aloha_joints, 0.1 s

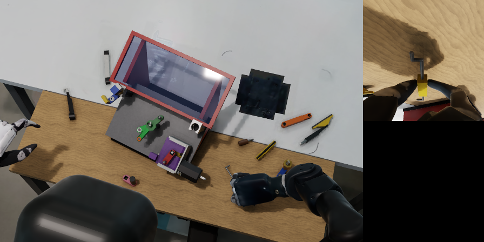R joints -74 -47 112 21 -88 -7 -64, 401 -172 20, 34 39 -85, -74 67 1, 11, tips 1 93 167, 1 130 179, -12 97 120, -32 101 120, -51 103 119. L joints 4 30 46 -43 16 3 -50, 312 323 216, 53 -51 -68, 82 8 57, 39, tips -13 106 157, -14 165 162, 5 116 106, 20 117 104, 41 119 105. Camera -16 -147 1315, 39 13 -91, 31 -95 0
[0.068, 0.523, 0.797, -0.752, 0.278, 0.056, -0.865, 0.43, -0.013, 0.106, 0.157, -0.014, 0.165, 0.162, 0.005, 0.116, 0.106, 0.020, 0.117, 0.104, 0.041, 0.119, 0.105, -1.287, -0.821, 1.950, 0.360, -1.538, -0.120, -1.109, 0.13, 0.001, 0.093, 0.167, 0.001, 0.130, 0.179, -0.012, 0.097, 0.120, -0.032, 0.101, 0.120, -0.051, 0.103, 0.119]

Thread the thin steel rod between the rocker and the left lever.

[0.068, 0.523, 0.797, -0.752, 0.278, 0.056, -0.865, 0.43, -0.013, 0.106, 0.157, -0.014, 0.165, 0.162, 0.005, 0.116, 0.106, 0.020, 0.117, 0.104, 0.041, 0.119, 0.105, -1.311, -0.836, 1.950, 0.343, -1.530, -0.135, -1.098, 0.00, 0.001, 0.093, 0.167, 0.001, 0.130, 0.179, -0.012, 0.097, 0.120, -0.032, 0.101, 0.120, -0.051, 0.103, 0.119]
